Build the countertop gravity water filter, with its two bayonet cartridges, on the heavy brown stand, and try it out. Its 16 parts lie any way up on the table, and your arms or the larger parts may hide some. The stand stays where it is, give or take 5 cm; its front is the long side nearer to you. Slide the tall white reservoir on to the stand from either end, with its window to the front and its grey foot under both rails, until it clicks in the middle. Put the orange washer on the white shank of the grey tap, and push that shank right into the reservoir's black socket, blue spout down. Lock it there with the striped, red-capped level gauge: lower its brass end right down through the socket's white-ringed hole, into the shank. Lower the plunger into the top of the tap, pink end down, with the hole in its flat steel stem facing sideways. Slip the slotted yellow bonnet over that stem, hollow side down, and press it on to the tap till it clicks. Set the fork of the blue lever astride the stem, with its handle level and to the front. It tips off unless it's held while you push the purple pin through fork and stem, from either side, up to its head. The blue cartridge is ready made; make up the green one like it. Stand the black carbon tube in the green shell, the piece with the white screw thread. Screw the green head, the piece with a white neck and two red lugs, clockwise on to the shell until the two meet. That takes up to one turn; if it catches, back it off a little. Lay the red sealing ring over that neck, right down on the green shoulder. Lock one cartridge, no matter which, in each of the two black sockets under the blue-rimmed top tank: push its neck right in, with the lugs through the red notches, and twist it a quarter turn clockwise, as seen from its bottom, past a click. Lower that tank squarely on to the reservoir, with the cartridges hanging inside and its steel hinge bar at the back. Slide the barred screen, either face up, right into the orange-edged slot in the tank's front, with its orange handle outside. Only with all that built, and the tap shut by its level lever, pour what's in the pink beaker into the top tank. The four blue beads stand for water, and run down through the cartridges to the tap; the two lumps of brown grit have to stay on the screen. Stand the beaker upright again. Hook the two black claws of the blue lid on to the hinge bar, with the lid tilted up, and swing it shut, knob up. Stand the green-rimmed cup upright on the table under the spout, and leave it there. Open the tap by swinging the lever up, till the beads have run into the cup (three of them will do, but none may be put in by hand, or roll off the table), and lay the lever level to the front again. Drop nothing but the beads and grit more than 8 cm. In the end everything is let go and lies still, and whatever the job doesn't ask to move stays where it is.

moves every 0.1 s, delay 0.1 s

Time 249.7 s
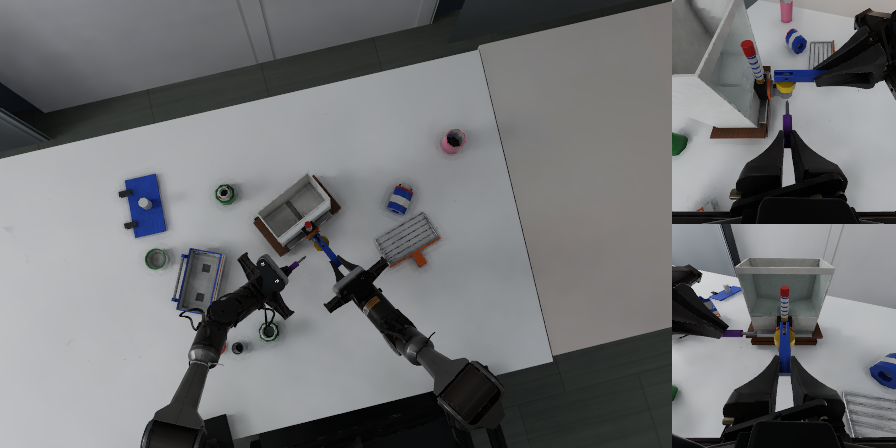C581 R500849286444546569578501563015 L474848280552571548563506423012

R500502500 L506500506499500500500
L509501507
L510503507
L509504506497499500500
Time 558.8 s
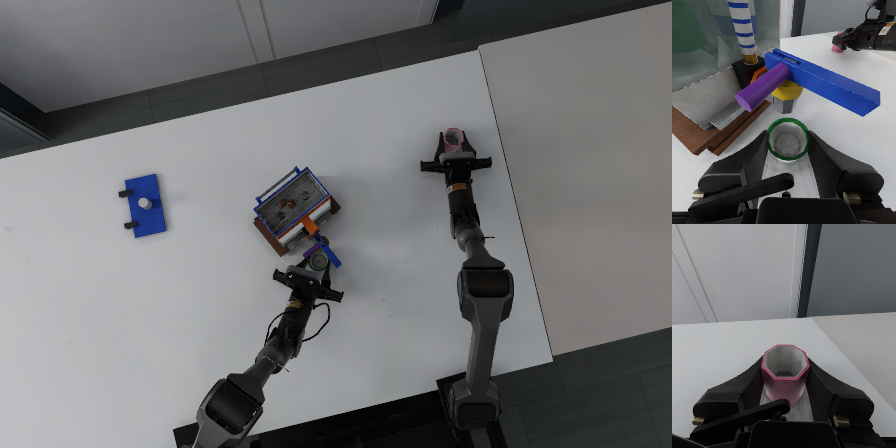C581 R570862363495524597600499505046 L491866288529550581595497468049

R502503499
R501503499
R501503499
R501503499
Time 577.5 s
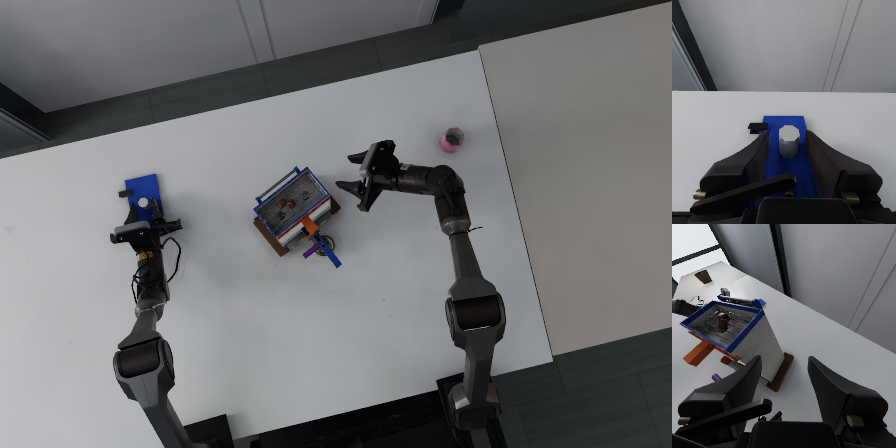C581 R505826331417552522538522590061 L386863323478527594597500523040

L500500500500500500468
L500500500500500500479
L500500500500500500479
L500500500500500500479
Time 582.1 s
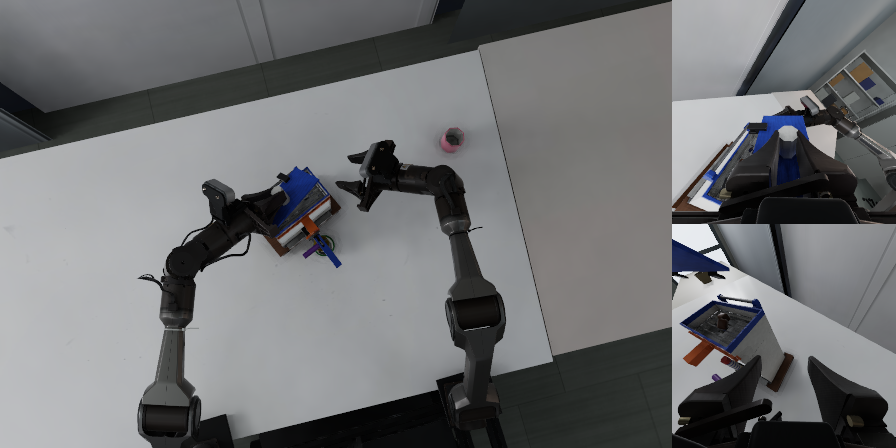C581 R505826331417552522538522590061 L476791313574529561563437454022

L510507500500512493490
L509508500500511492490
L505505500501508494490
L499502502502505497490
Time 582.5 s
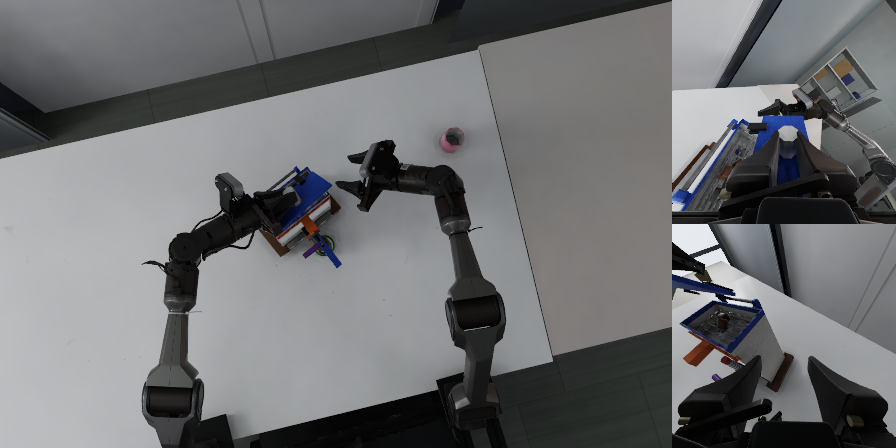C581 R505826331417552522538522590061 L481796314583525550551431449022

L496500502503503498490
L495499502503502499490
L495501503502502499490
L495502503
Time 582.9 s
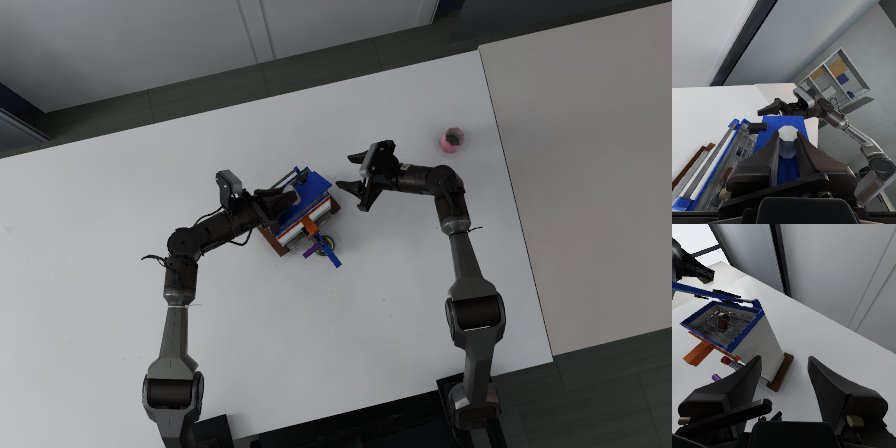C581 R505826331417552522538522590061 L480798315585523548549430448022

L495502503
L496500501
L497497500
L498495499503501499490
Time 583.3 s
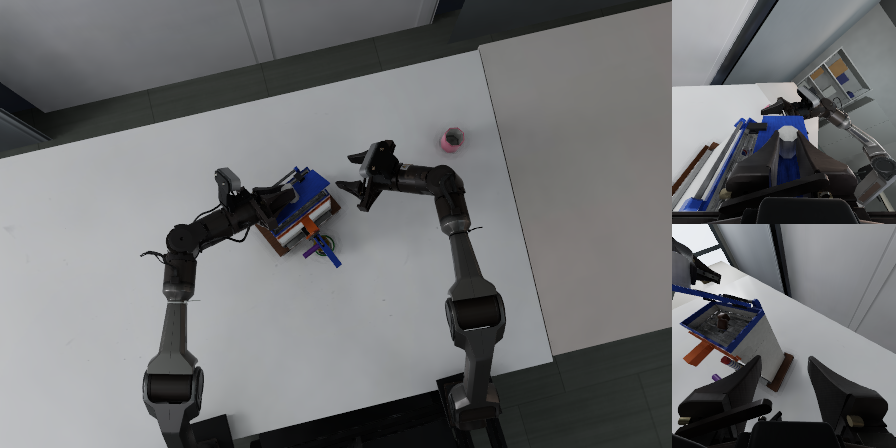C581 R505826331417552522538522590061 L479800316585523548548429448022

L499494498502501499490
L499495498
L498496498
L498496498
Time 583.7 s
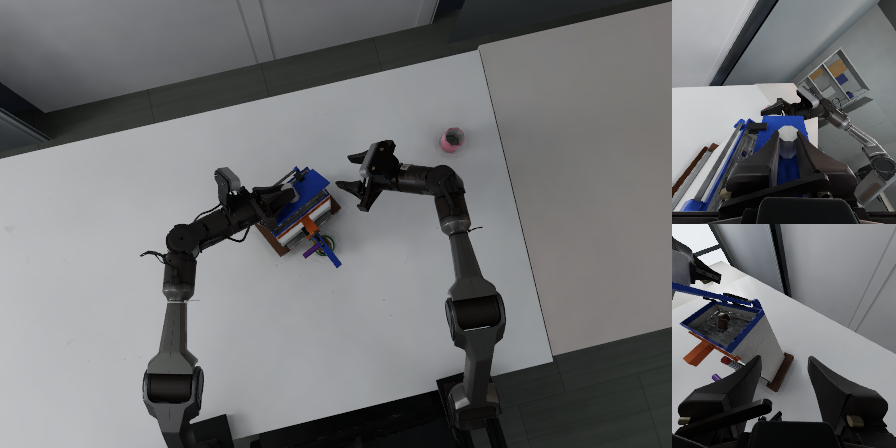C581 R505826331417552522538522590061 L479799316585522548548429448022

L498496498
L499496498
L499496498
L499496498
L499496498
L499497498
L499496499
L499496498
L498499500
L497501502501501499490
L496501503
L495500503501502499490
L495499502
L495498501502502499490
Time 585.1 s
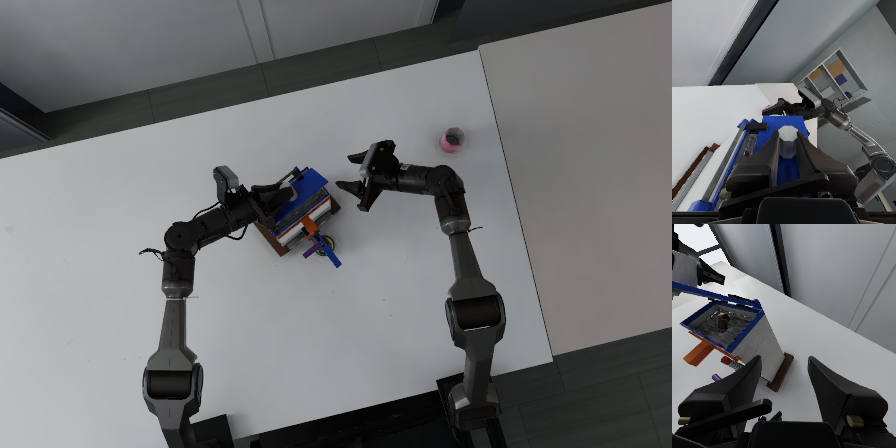C581 R505826331417552522538522590061 L478801317586521547547429448022

L496498500
L498497500
L499497499
L499497499
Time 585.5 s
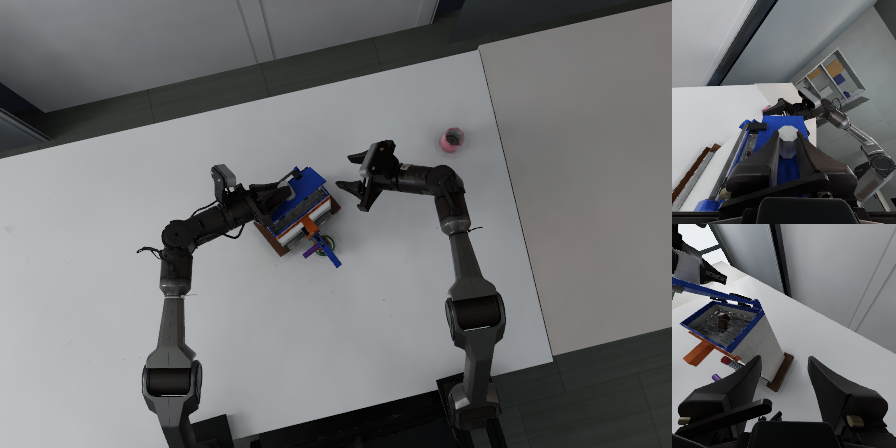C581 R505826331417552522538522590061 L477801318586521547546428447022

L499497499
L499497499
L499497499
L499497499
L499497499
L499497499
L499498500
hold
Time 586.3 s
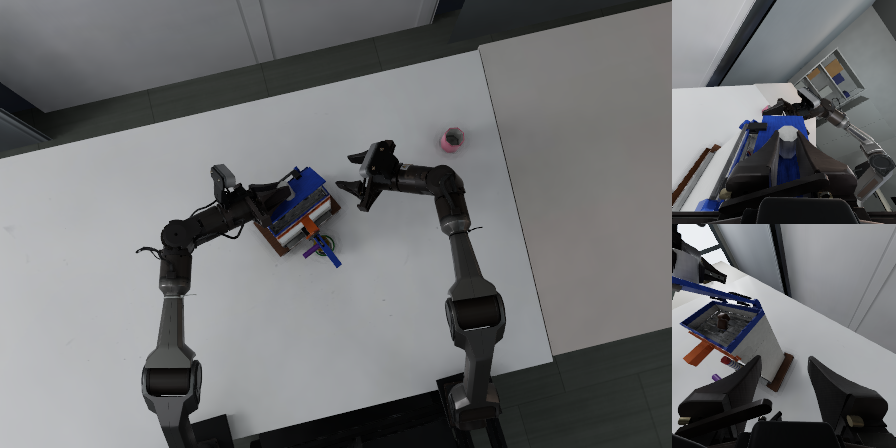C581 R505826331417552522538522590061 L477800318586520546545429446022

hold
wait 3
L499501501
L499502501
L499503501
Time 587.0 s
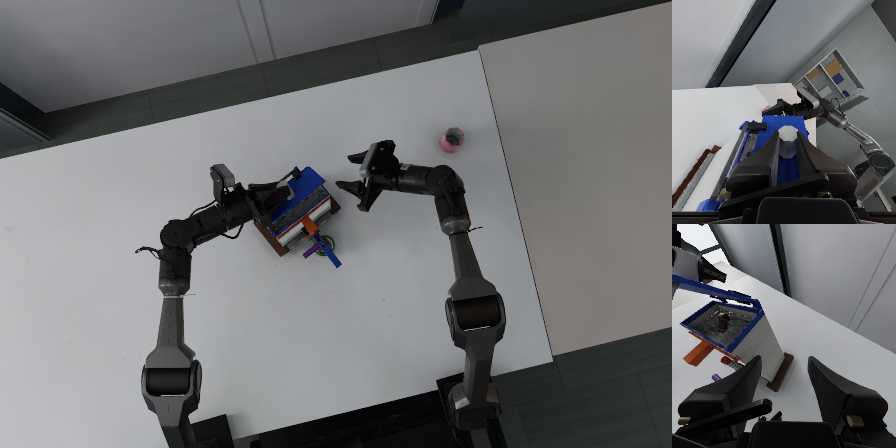C581 R505826331417552522538522590061 L477800318586520546545429446022

L499503502
L498504502
L498504502
L498504502
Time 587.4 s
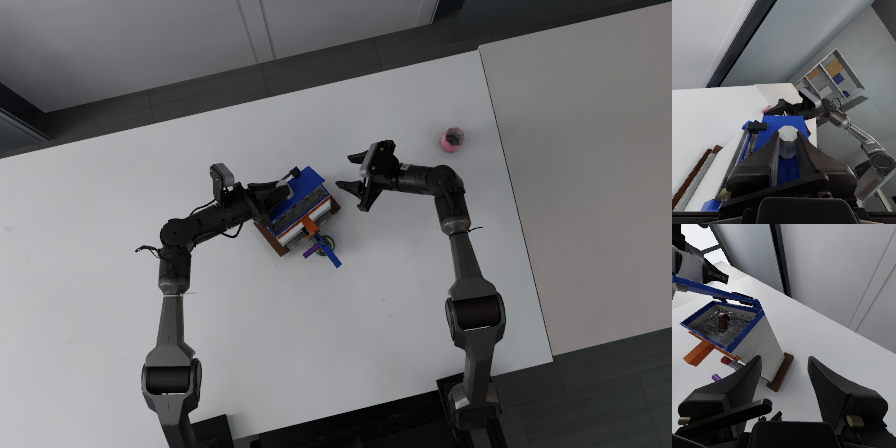C581 R505826331417552522538522590061 L477801318586520546545429446022

L498503503
L497504504
L497505504
L497505504
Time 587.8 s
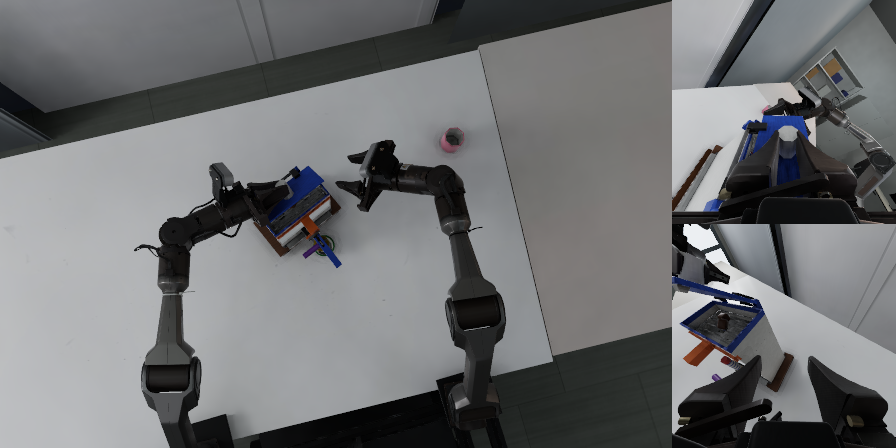C581 R505826331417552522538522590061 L476801318587519545544429445022

L497505504
L497505504
L497505504
L497505504
L498504504
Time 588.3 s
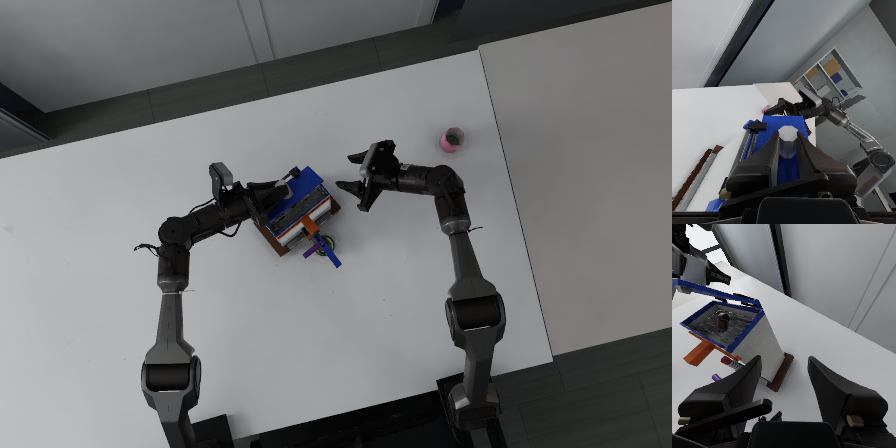C581 R505826331417552522538522590061 L476802319587519545544429445022

L499502502
L499502502
L500502501
L500502501
L500502501
L500502501
L500502501
L500502501
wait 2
L500502501
L499502502
L499503502
L498503503
L500503501503500503490
L502503498507499506490
L504503496510499509490
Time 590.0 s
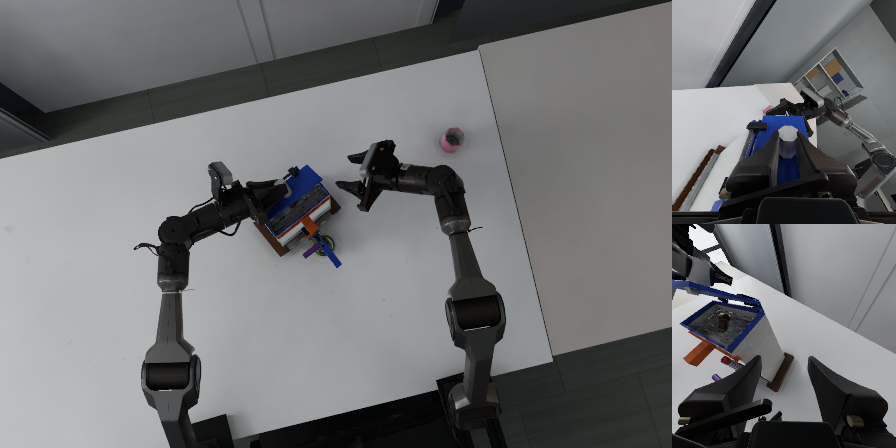C581 R505826331417552522538522590061 L475803319587520546545430445022

L504502494512500510490
L504502494512500510490
L505503494512500510490
L505503494512500511490
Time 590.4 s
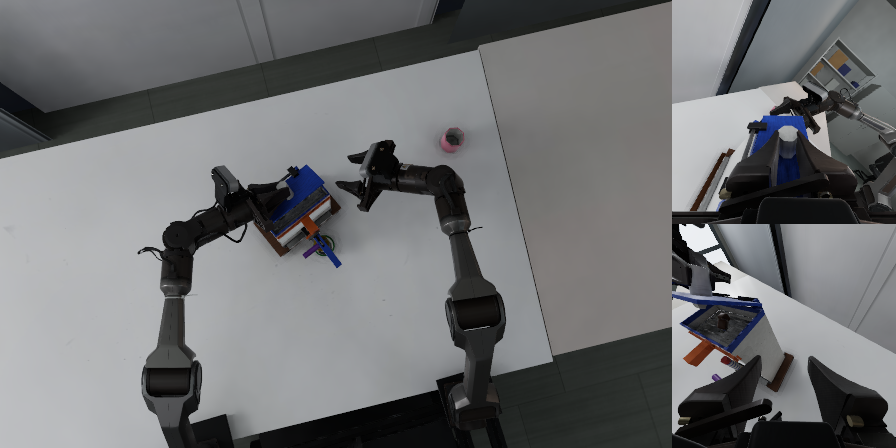C581 R505826331417552522538522590061 L477804318584522549552442437022

L504503494512500511490
L504504494512500511490
L504504494512500510490
L504504494512500510490
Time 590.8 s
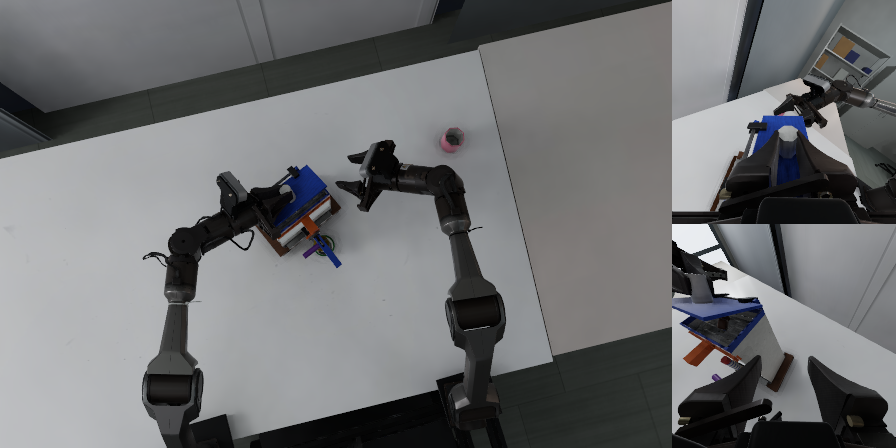C581 R505826331417552522538522590061 L478806317582525552558456431022

L504505494512500510490
L504505494512500510490
L504505494512500510490
L504505495512500510490
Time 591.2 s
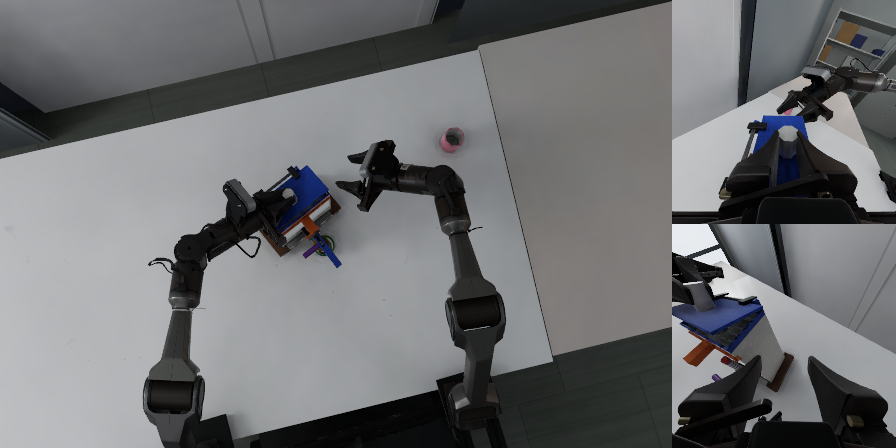C581 R505826331417552522538522590061 L479808315579527556562473426022

L503505495511500510490
L503505495511500510490
L503505495511500510490
L502503496508500506490
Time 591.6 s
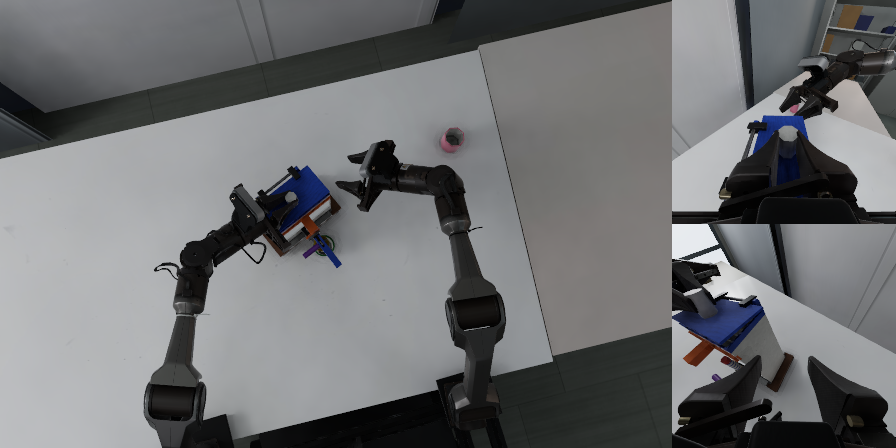C581 R505826331417552522538522590061 L480810314576528559564490424022

L501501497504501503490
L501500497
L501499497
L500499498
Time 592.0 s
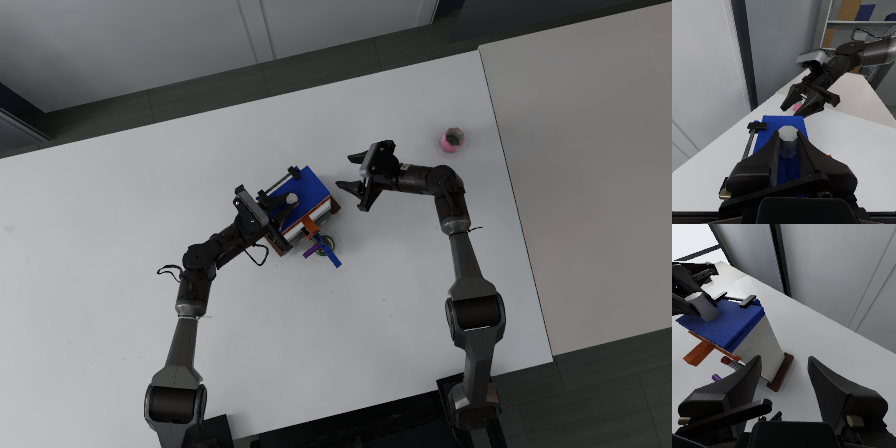C581 R505826331417552522538522590061 L480810314575528560564496423022

L501499498
L501499498
L500499498
L500499498
L501499498
L501499498
L500499498
L501499498
L501500497502500502490
L501502497503500503490
L502502497503500503490
L501500497
L501500497
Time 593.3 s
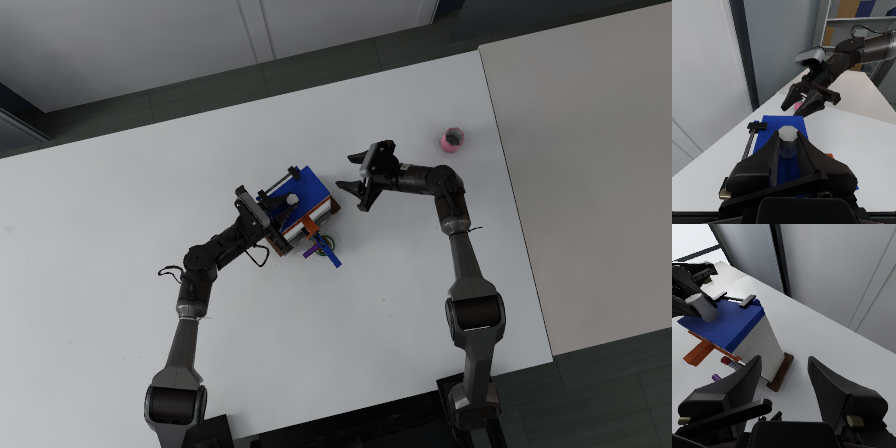C581 R505826331417552522538522590061 L480811314574528561564500423022

L501500497
L501500497
L500500497
L500500497
L501500497
L501500497
L501500497
L500500497
L500499498
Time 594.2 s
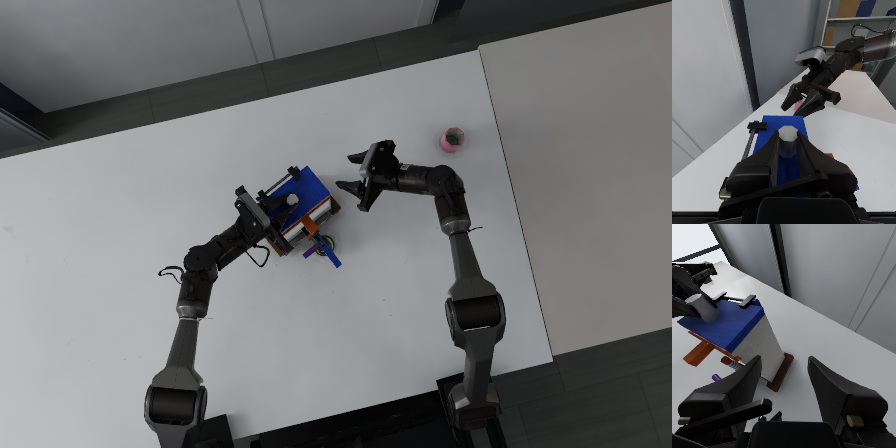C581 R505826331417552522538522590061 L480811314574528561564500423022

L501499498
L501500497
L501500497
L501500498500501500522
L501500498500501500522
L501499497500501500517
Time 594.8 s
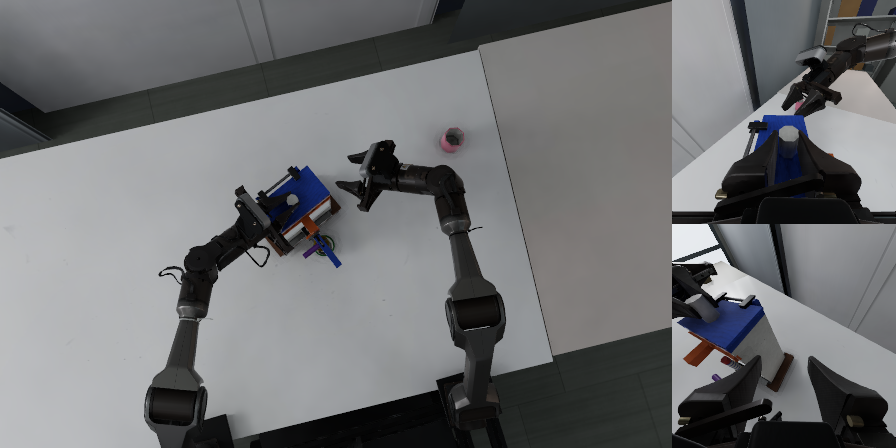C581 R505826331417552522538522590061 L480811314573528562565500424034

L502499496
L503499496
L503498497
L503498497
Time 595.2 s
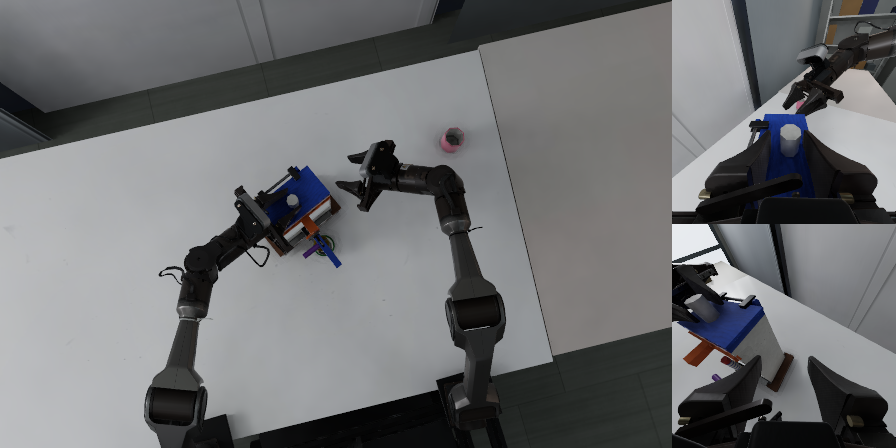C581 R505826331417552522538522590061 L480812314573529562565501424043

L502497496
L503497496
L503498496
L503498496
L503497497
L503497497
L503497497
L503497497
L503497497
L503497497
L502497497
L502497497
L502497497
R506496499 L498495493
R511493498 L494492490
R521491493502505496485 L484487482
R529489489505509492485 L475482477
R528491489506509491493 L475483478
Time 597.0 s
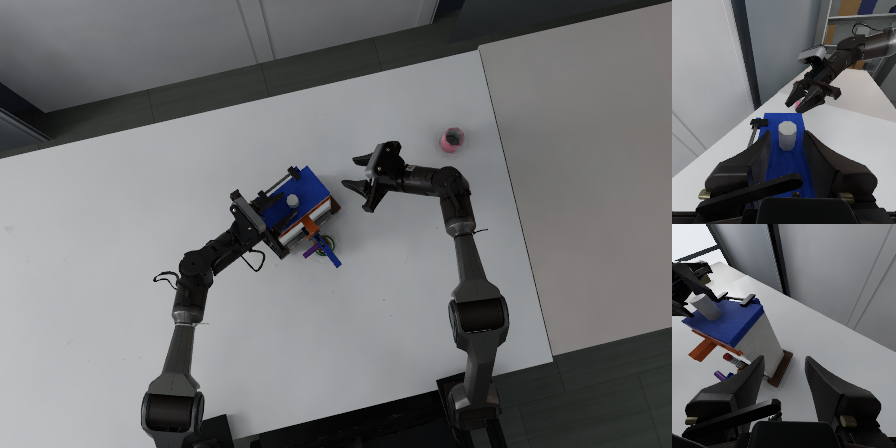C581 R509824330419553524540522589050 L477809311573529562565501424043

R525495489508509490500 L474486476499498503500
R524500487509509488500 L473491473497496506500
R522502485509509487500 L472493471496495507500
R519502483510507487500 L470497471495493509500
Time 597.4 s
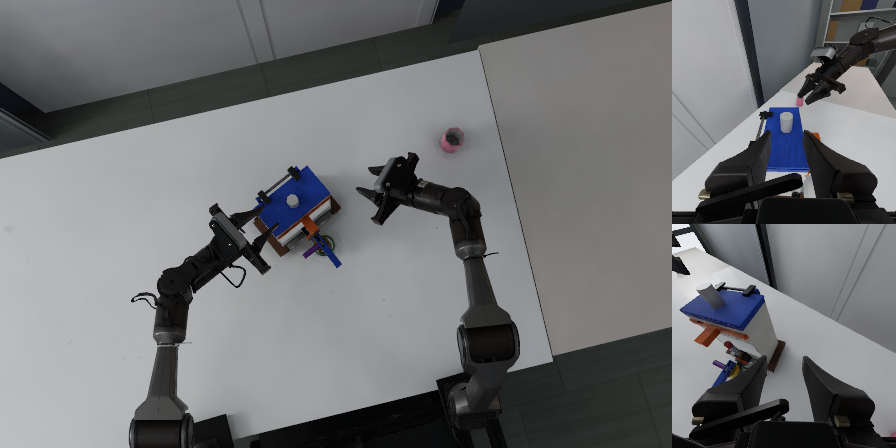C581 R517822325428559535550511586046 L468804302570532564566503425043

R515503481510506487500 L468502471494491509500
R513504479511505486500 L466505470494490510500
R511505478511503486500 L465507470495490510518
R510505478512502486500 L465507470495490510518
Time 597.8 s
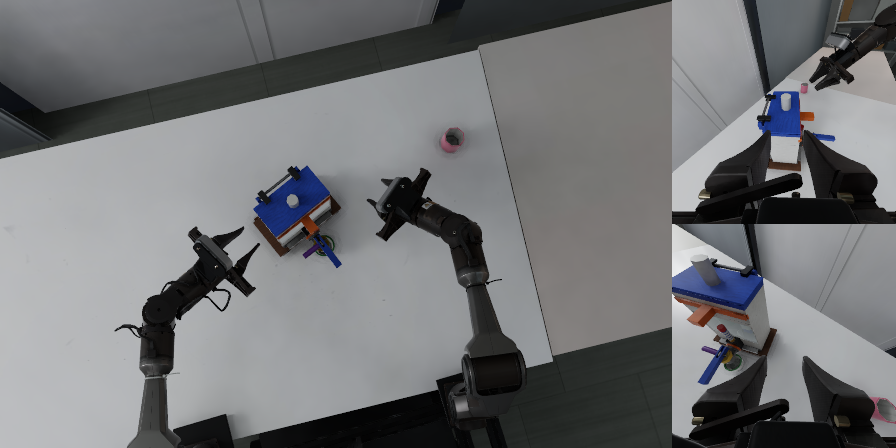C581 R523823319439564546557495582046 L458803292562542566571507430047

R510506478512501486500 L465508471495490510508
R508506478513500486500 L465509471495490510500
R507506478513499486500 L466509470495490511500
R507506478513499486500 L466509470495490511500
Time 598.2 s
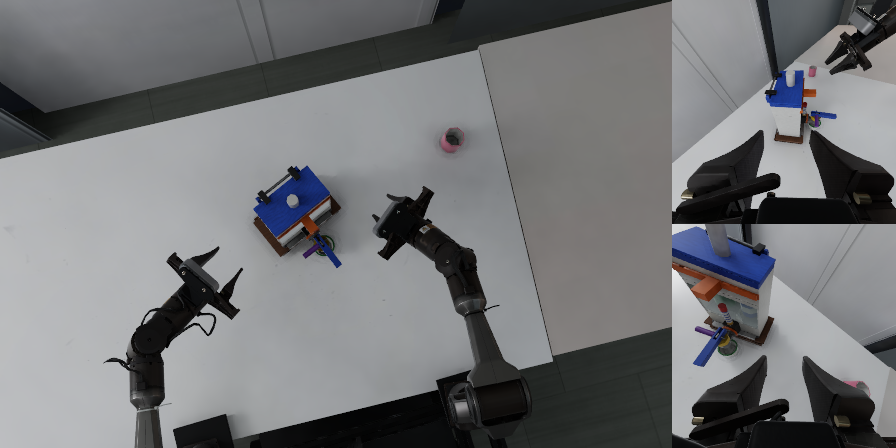C581 R525824311449566555556477580046 L448805281550552569575513436060

R506506478513498486500 L466510470496489510500
R504507478513497487500 L465510470496489510500
R504507479514496487500 L466510470496490510500
R503506479514495488500 L466510470496490510500
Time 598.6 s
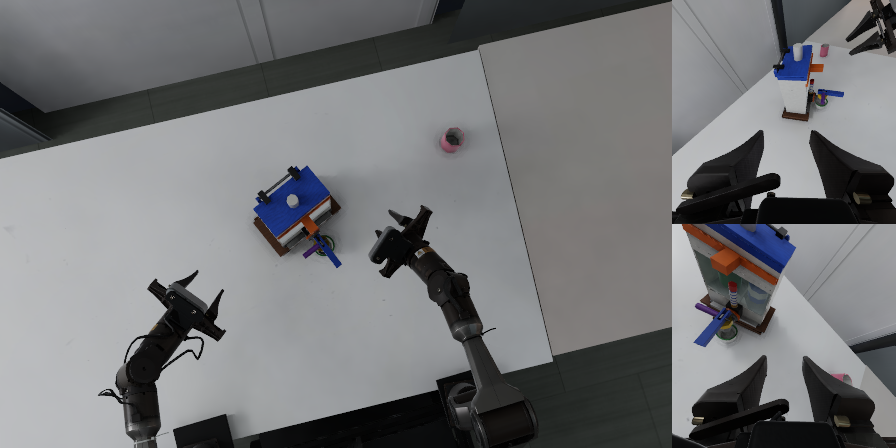C581 R527827303456565562549460577046 L437807270536561571579520442060

R502506480514494488500 L467511469495490510500
R501506480514494488500 L468512468495490510500
R500506480514494489500 L469512467494491510500
R499506480513494490500 L469512467494491510500
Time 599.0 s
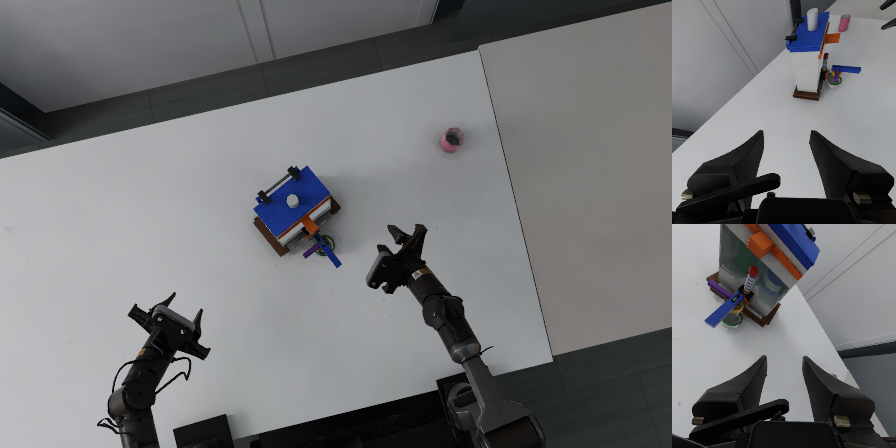C581 R527829296460562568537444574046 L426809260520567571582529450060

R499505481513493490500 L469513467494491509500
R499506482514492491500 L469513466494490510500
R498506482514491491500 L470513466494490510500
R496506482514490492500 L470513467494490510500
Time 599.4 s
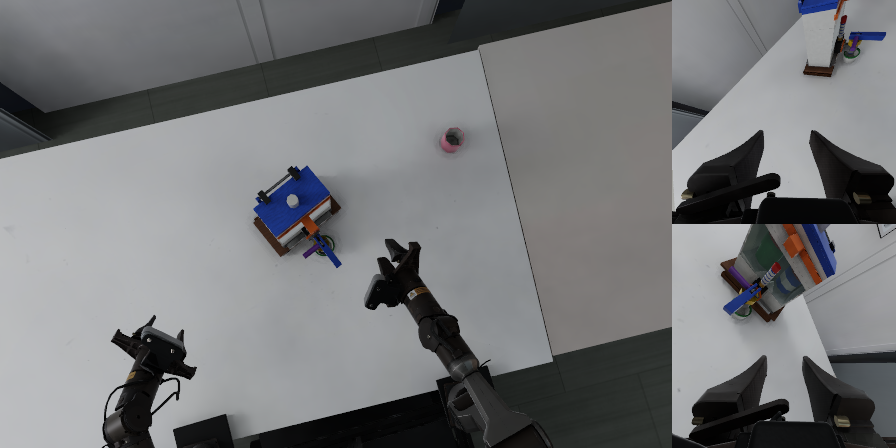C581 R527832289462558572525431568046 L416812249504572569582537457060

R493505481514489493500 L470513467494490511500
R491505481514489493500 L470513467494489511500
R492504483512490494500 L474511472495490510500
R490505482514488492500 L476511474494489512500
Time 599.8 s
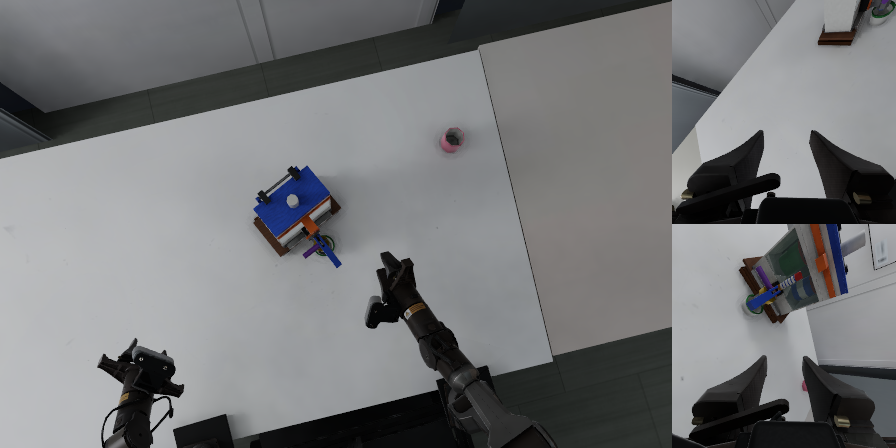C581 R525835283458552574510422561046 L407816238487575564581545463060

R487507480516485491500 L476510476494487514500
R482509480517483490500 L481506484496490510500
R478512481517482490500 L488501493499494506500
R474512487515483491500 L495499500501498502500
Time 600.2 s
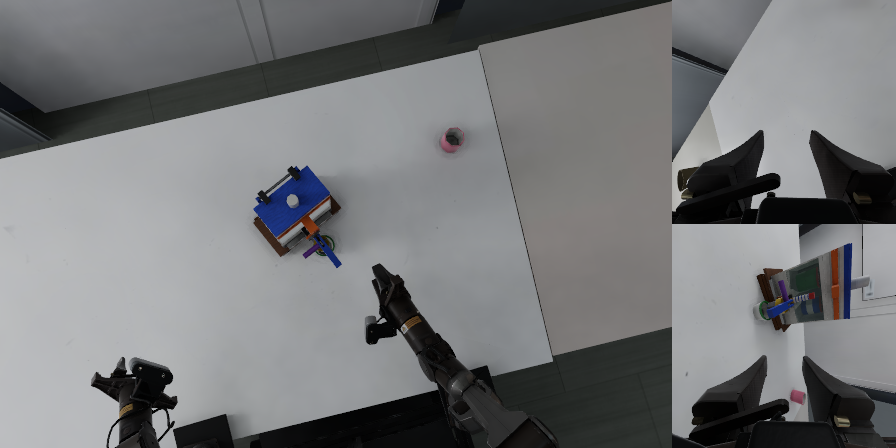C581 R521838277452546575493413549046 L400819230471577556579553468060

R473510492513485493500 L498499502
R475507496511487495500 L498499503
R481505497508490497500 L498499503
R484502500506493499500 L498499502
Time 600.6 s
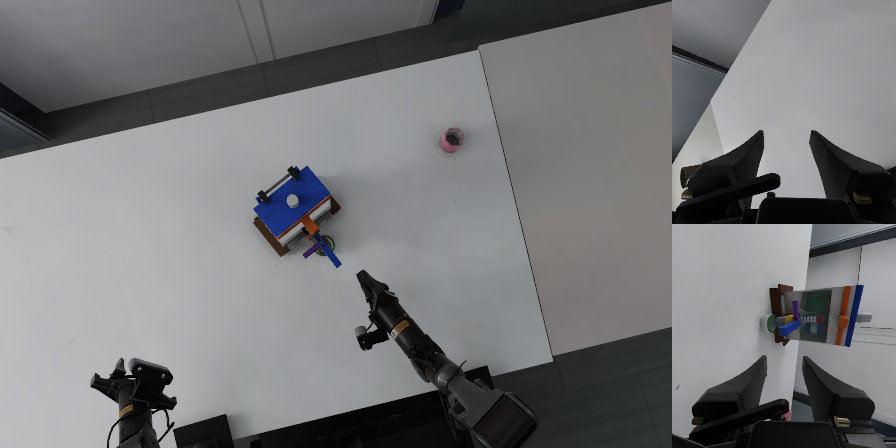C581 R514843276445542572479409537046 L400819230470577556578553468060

R486501502504495500500 L498499503
R487499504504497501500 L498499503
R487499504503497501500 L498499503
R488499503503497501500 L499499502
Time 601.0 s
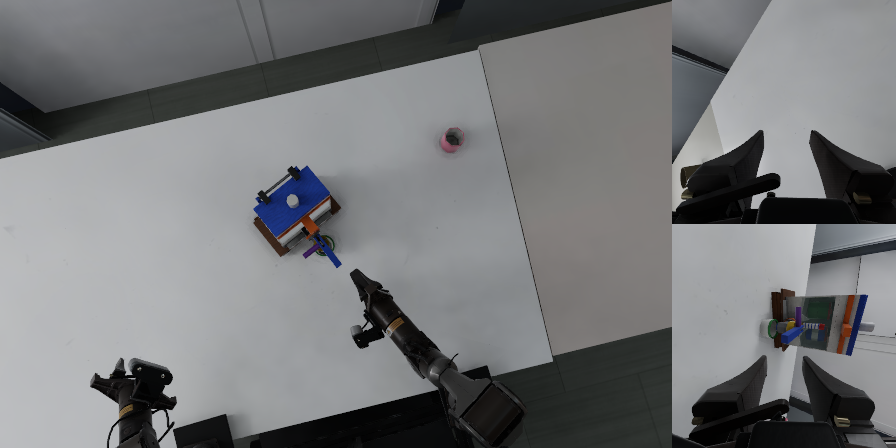C581 R511845277443541571477409533046 L400819230470577556578553468060

R488499503503497501500 L498499502
R488499503503497501500 L499500502
R490498501503497501500 L499500502
R493497499502497501500
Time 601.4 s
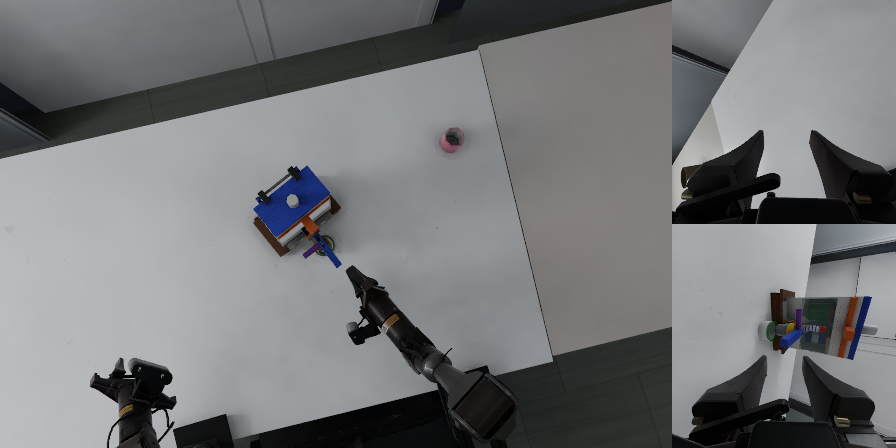C581 R509846279442540571476408533046 L400819230470577556578554469060

R494496498502497501500
R494497498502497501500
R495497498
R495497498
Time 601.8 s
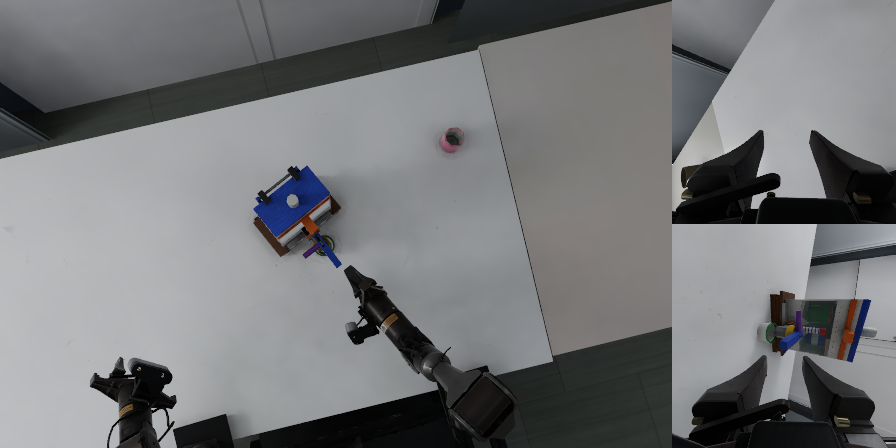C581 R509846278442540571476408532046 L399819231469576557578554469060

R496497499
R496497499
R496496499
R496496499
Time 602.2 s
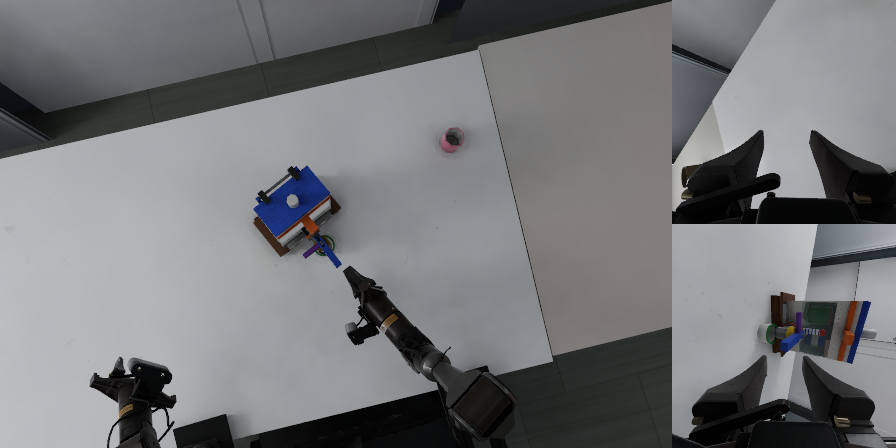C581 R508846278441540570475408531046 L399819231469576557578554470060

R496497499
R496496499
R496496499
R496497499
R496497499
R493499503
R490501506
R485503512
R481505516
R482504516
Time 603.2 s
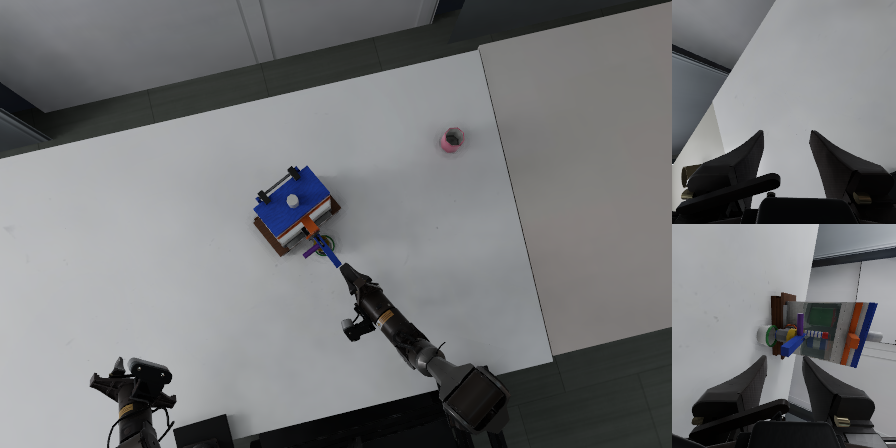C581 R505848281441540570475409531046 L399819231469576557578554470060

R484501514
R488496512
R489493510
R492492507
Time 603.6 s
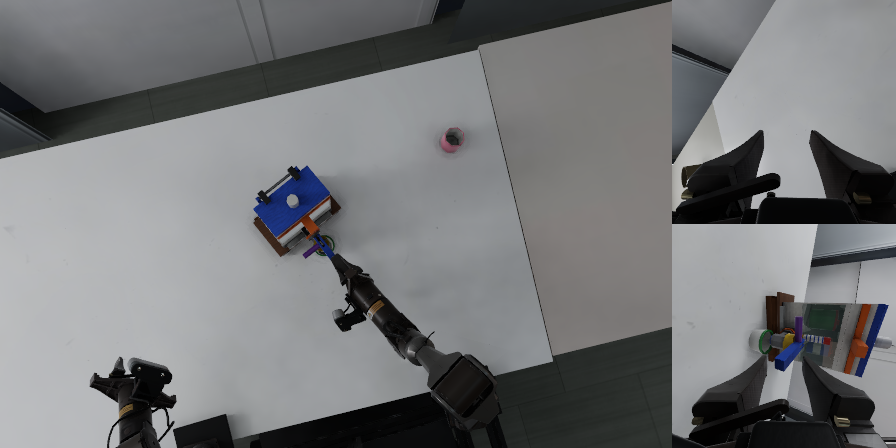C581 R501848286441539570475408530046 L399819231469576557578554470060

R493493504
R496490502
R497486500
R498483499
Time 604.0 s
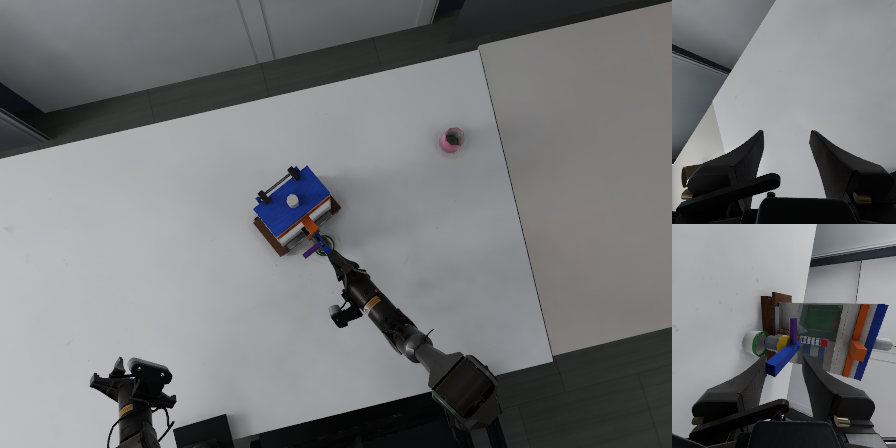C581 R499847287441540570475408531046 L399819231469576557578554470060

R499482499
R499482500
R499482500
R499481501
